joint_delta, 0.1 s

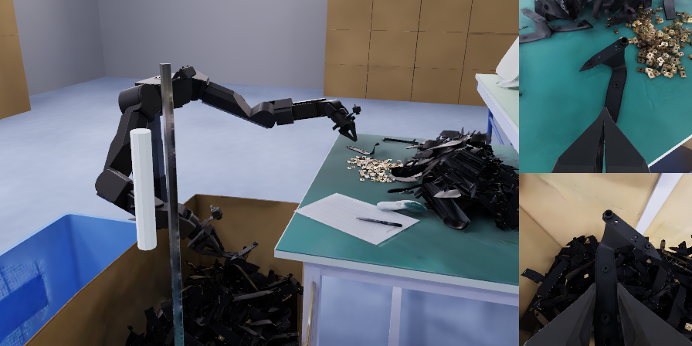R joints -18 49 -7 -56 -42 46 41, 474 -543 -105, 70 22 -68, 29 -96 -1, 30. L joints 66 -19 -9 34 23 -34 -57, 725 303 43, 65 -28 -70, -39 -92 0, 0. Camera 1036 -1728 622, -32 88 -34, 94 34 0

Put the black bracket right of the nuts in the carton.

R502501499500503501496470 L499499499493499483522540
